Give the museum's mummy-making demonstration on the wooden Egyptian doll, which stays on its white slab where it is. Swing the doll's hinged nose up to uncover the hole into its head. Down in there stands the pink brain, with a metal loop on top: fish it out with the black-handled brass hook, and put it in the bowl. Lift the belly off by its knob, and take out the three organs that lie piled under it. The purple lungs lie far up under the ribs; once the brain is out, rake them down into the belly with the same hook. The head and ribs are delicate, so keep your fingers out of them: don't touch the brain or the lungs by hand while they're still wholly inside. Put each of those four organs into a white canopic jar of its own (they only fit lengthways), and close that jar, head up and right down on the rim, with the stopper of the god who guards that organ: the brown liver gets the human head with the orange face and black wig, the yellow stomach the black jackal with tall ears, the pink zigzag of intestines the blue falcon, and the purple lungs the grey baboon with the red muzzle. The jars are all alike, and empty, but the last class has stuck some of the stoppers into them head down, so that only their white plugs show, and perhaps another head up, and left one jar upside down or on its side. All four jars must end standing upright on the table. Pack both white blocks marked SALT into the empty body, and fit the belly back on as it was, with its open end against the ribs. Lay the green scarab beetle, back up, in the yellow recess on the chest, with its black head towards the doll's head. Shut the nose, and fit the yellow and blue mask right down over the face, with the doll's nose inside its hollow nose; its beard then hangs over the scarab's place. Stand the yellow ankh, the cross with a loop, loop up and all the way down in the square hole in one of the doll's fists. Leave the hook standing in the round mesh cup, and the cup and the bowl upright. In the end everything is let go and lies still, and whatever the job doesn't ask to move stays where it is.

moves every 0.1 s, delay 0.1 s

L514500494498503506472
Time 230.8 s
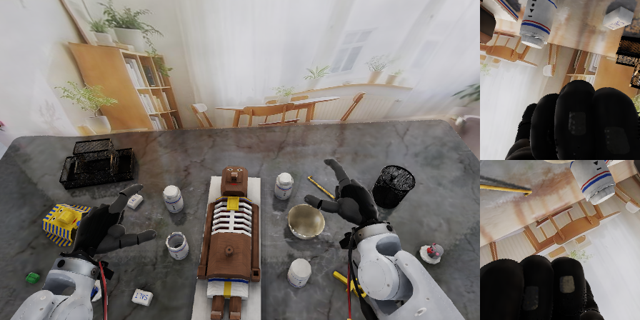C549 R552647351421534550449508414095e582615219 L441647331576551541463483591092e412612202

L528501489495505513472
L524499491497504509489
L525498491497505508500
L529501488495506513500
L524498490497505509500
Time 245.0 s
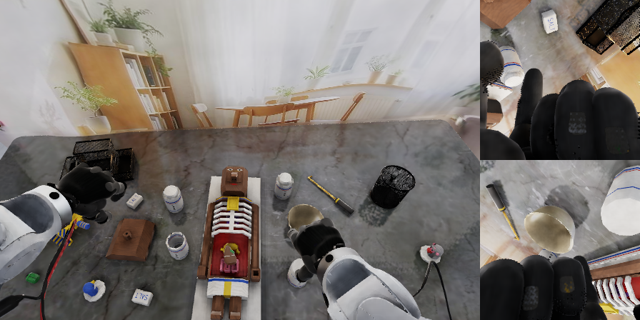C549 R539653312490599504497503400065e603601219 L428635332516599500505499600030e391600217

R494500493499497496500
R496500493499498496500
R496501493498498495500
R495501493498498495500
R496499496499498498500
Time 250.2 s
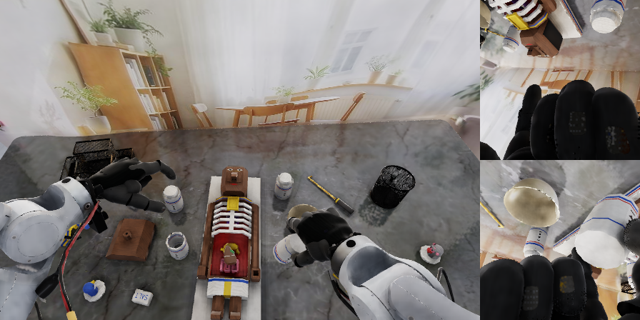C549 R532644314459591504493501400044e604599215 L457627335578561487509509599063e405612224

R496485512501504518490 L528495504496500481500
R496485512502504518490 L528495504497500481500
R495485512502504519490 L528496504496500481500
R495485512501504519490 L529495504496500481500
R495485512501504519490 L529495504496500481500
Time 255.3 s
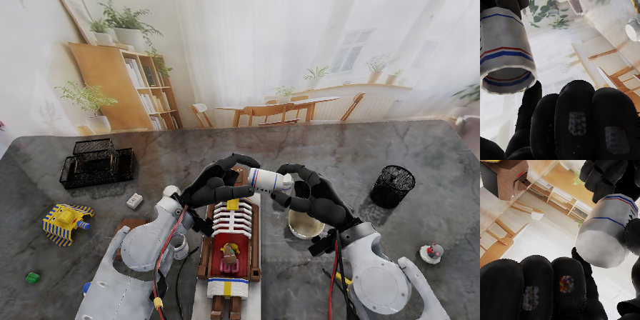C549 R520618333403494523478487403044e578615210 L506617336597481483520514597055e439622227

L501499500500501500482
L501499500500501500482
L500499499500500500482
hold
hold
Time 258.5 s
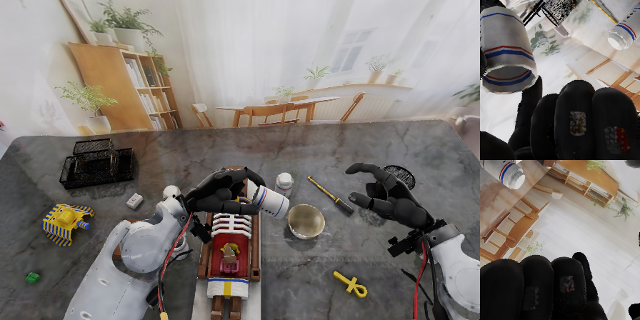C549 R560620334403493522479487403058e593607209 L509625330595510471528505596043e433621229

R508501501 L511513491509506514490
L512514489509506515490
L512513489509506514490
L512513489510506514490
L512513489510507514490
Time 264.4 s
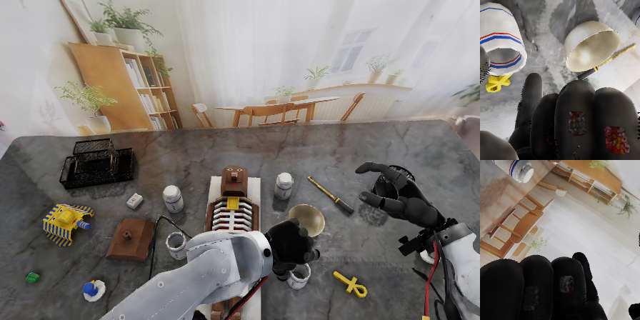C549 R564621334403493523478487403058e595606210 L529654309517598486573497568041e428618242

L475499502511514505500
L475500502511515505500
L475500502512515505500
L474501502512515505500
L475501501511515505500
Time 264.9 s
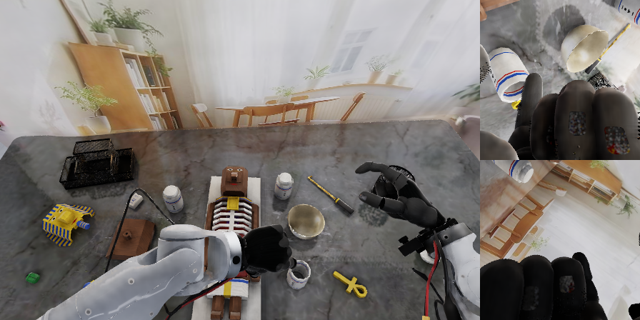C549 R564621334403493523478487403058e595606210 L515655310506600505590492543041e412611247

L474501502511515505500
L474500502511515505500
L476500501510514505500
L481500501508511504500
L485500501507509503500
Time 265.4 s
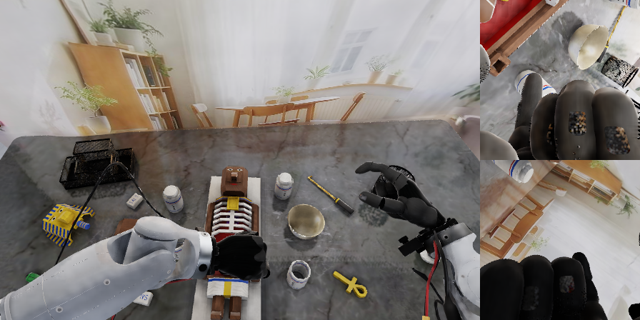C549 R564621334403493523478487403058e595606210 L504655311502598521598494519041e401603250

L491500501504505502500
L493500500503504501500
L493499500503505501500
L491500501504505502500
L492500501504505502500
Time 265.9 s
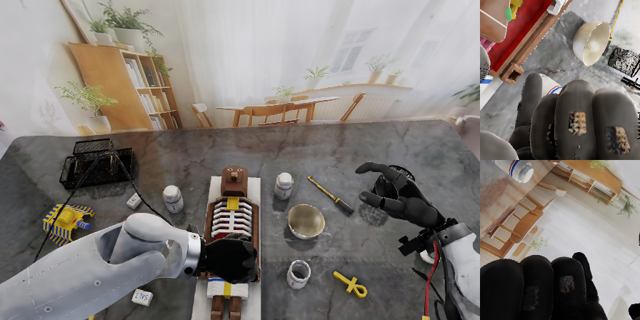C549 R564621334403493523478487403058e595606210 L498655311501596529600497507041e397599251

L493500500503505501500
L493499501503504501500
L494500501503503501500
L497500501
hold
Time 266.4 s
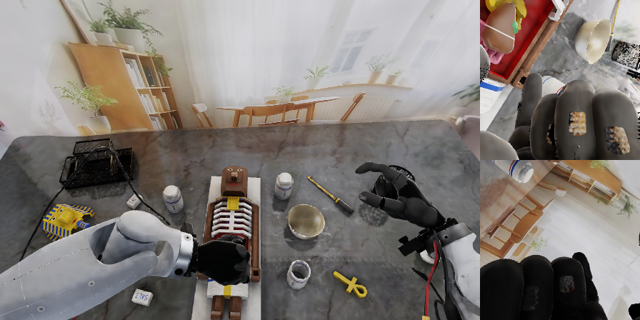C549 R564621334403493523478487403058e595606210 L495655311501594534600499500041e395596252

hold
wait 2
L498507502500499500500
L497512504
L497514503499499501500
L499511501
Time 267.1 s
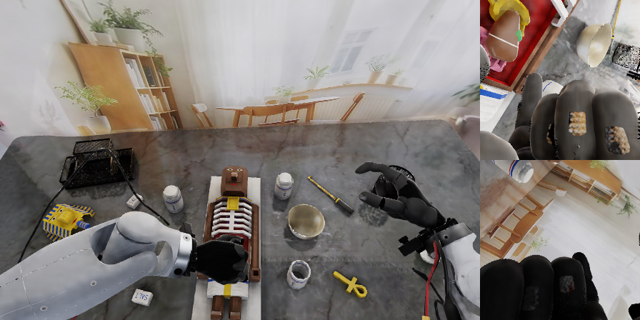C549 R564621334403493523478487403058e595606210 L494658312501594535600499500041e395597252

L500509501
L500509500
L500507500500499500500
L500507500
L500508500
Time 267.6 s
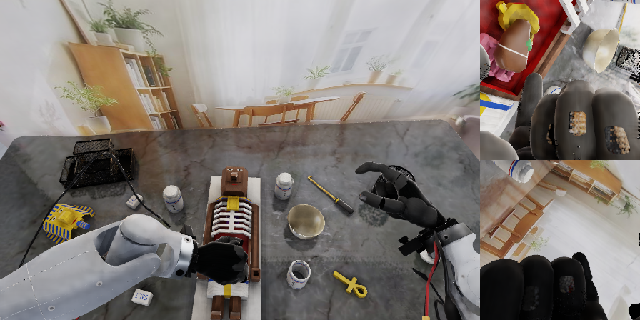C549 R564621334403493523478487403058e595606210 L494661313500594535600500501041e396598252

L500506500
L501503499
L501501499
hold
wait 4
L500501500500500500467
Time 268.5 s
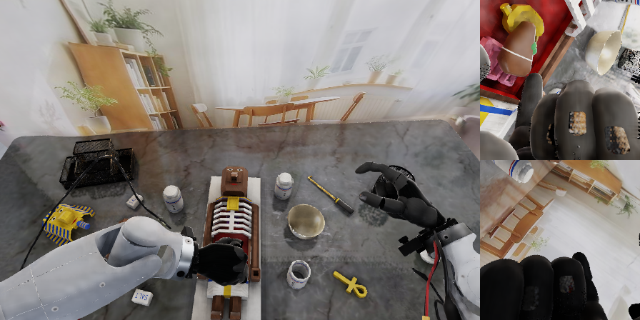C549 R564621334403493523478487403058e595606210 L494663313500594535600500502041e397598252

L500501500500500500467
L500500500500500500487
L500500499500500500487
L500500500500500500487
L500499500
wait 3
L500492500
L500485500
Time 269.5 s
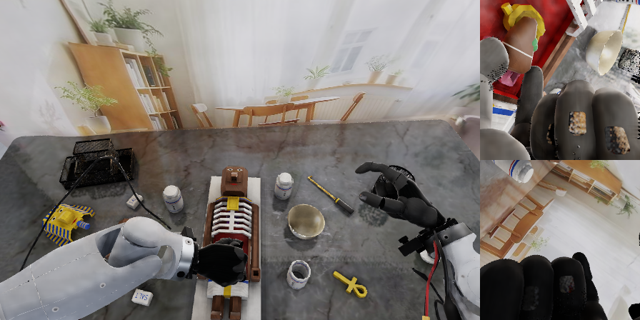C549 R564621334403493523478487403058e595606210 L494663313500594534600500501024e397598252

L501480502
L501478503
L500486502
L499494502
L499499502
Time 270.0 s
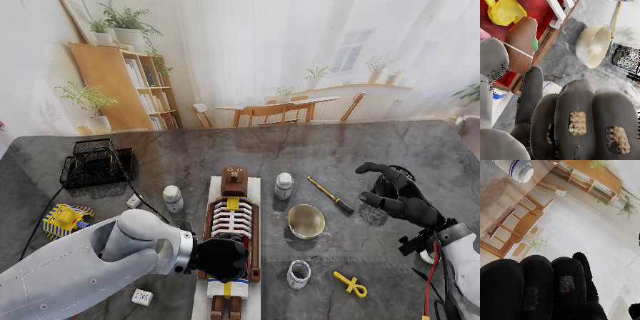C549 R564621334403493523478487403058e595606210 L494656313500594534600500501024e395597252

L500499502
L500498502
L500498502
L500499502
L500499502
L500498502
L500498502
L500499502
L500499502
L500498502
L500498502
L500499502
L500499502
L500499502
L500499502
L500499502
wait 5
L500498500
L500496499
L500495499
L499495499499500499490
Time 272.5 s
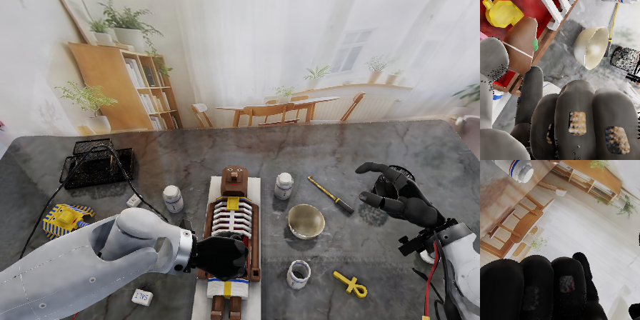C549 R564621334403493523478487403058e595606210 L494655313500594535600500502024e395596252

L496496501496496496490
L493496502494493492490
L489498502492490490490
L486499502491489489490
L486500502491489488490
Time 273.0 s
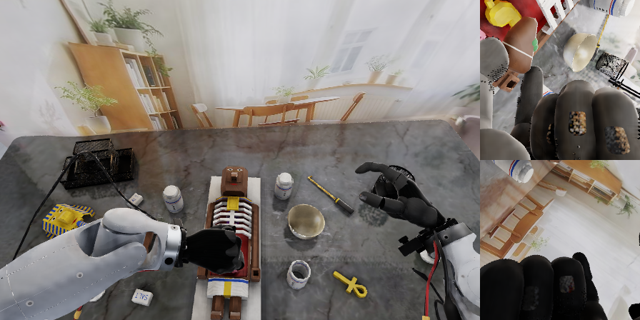C549 R564621334403493523478487403058e595606210 L492652314509596526598487513024e393596248

L486500502490488488490
L486500502490488488490
L486499502491488488490
L486500502491489488490
L487500502490489488490
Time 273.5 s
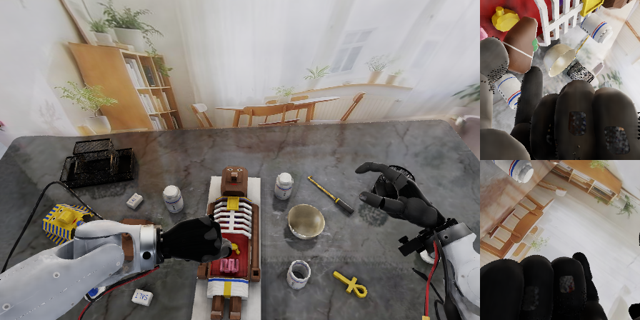C549 R564621334403493523478487403058e595606210 L486651316525596515589471534024e390597242

L487500502490488488490
L487500502491488488490
L487500501490489487490
L487500501490489487490
L486500502491489488490
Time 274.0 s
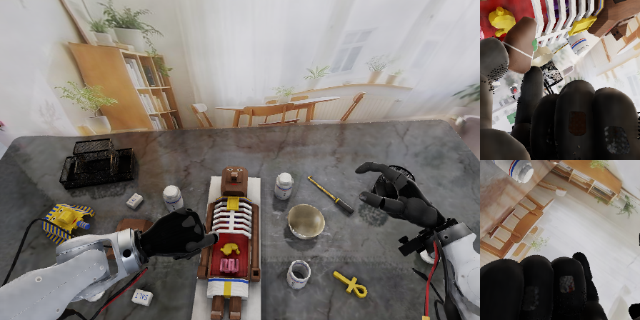C549 R564621334403493523478487403058e595606210 L480649318547588506569459559024e389598235

L487500501491489488490
L487500501490488488490
L488500501490488488490
L489499501491489488490
L489499501491489488490
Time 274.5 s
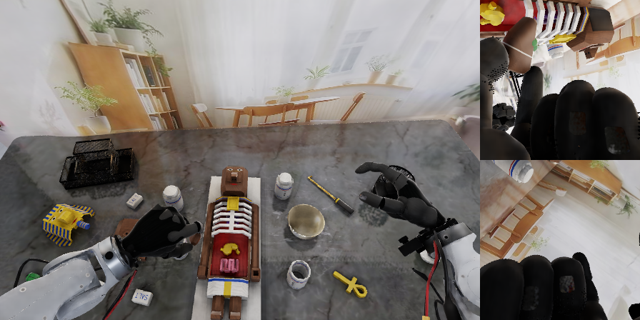C549 R564621334403493523478487403058e595606210 L474648320563577504547457577024e389598229

L489499501491489488490
L489498501490489487490
L490498501490489487490
L490497501491489488490
L491497501491489487490
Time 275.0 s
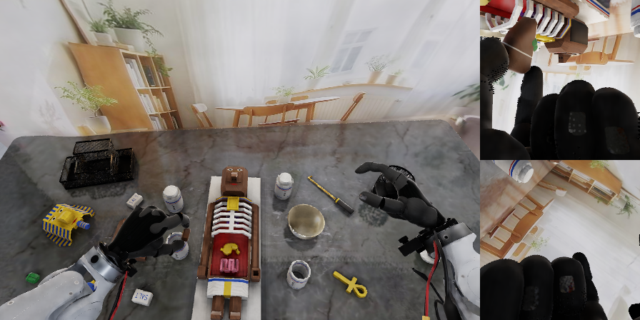C549 R564621334403493523478487403058e595606210 L467646322580560508517465592024e390600222

L491497501491489487490
L491498501491489488490
L490497501491489487490
L491498501491489488490
L492500501491490489490
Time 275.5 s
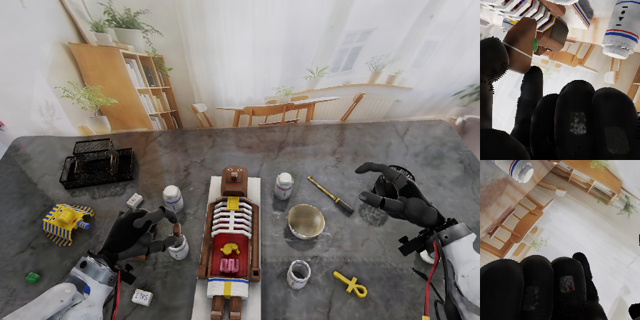C549 R564621334403493523478487403058e595606210 L462644324589544516493478597024e392601217

L496503499495494493490
L499506498498498497490
L499508499499499498490
L499508499
L500508499499499498490
